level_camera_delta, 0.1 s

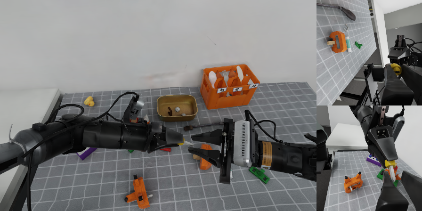R 72 378 205, -94 20 27, 24 -15 96, 23. L 28 369 214, 94 33 8, 34 -91 -22, 19. Camera 616, -3 75 66, 100 3 0

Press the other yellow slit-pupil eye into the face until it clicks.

R500503500499500500477 L500500500500500500481
